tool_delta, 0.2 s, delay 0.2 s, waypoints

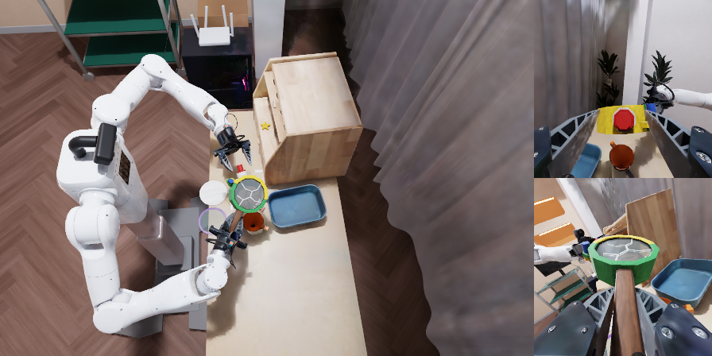R -106 1196 452, 24 20 95, 85 42 -31, 24. L -92 1119 629, 39 -5 -92, -92 -8 -39, 67. Camera 1431, 1 89 46, 100 -1 0

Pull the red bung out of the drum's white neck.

R500500500499500499476 L497502501501501496497
